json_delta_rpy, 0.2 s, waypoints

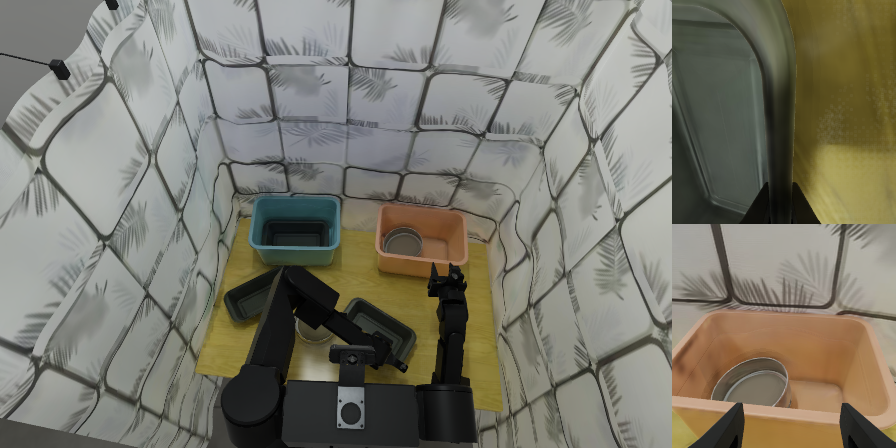R 444 -288 289, 98 1 -19, 1 -100 -1, 50. L 258 -99 53, 34 -2 -94, -80 51 -30, 9. Camera -133 39 1378, 55 0 -83, 3 -100 2

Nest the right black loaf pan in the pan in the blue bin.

{"right": {"position": {"x": -0.1, "y": 0.1, "z": -0.2}, "rotation": {"roll": 0.0, "pitch": 0.0, "yaw": -0.1}}, "left": {"position": {"x": 9.8, "y": 12.5, "z": -5.0}, "rotation": {"roll": 0.4, "pitch": 0.0, "yaw": 2.0}, "grip": 0.00}}
